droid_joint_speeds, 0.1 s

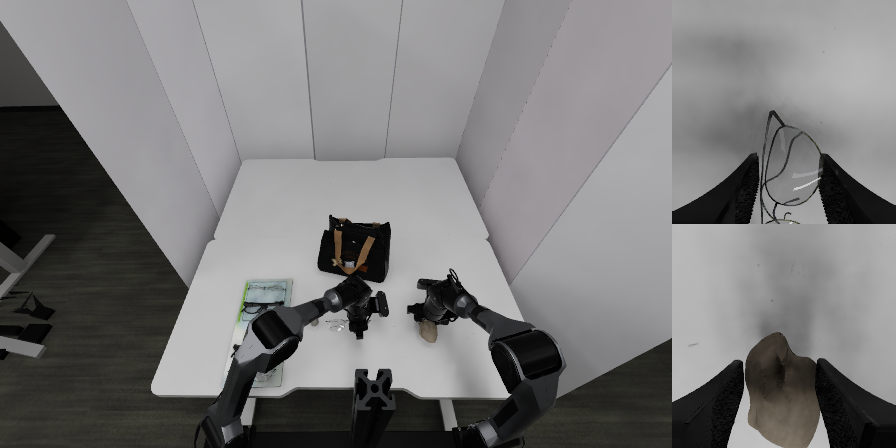R joints 13 97 -55 -8 45 28, 312 -235 78, 15 -2 -99, -14 -99 0, 51. L joints -49 122 -96 3 63 36, 300 -17 67, 3 -4 -100, -100 -7 -3, 41. Camera -126 27 973, 69 2 -72, 1 -100 -2

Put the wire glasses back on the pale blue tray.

[0.00, 0.00, 0.00, 0.00, 0.00, 0.00, 0.60, 0.03, -0.53, 0.90, 0.03, -0.44, 0.00, 0.66]
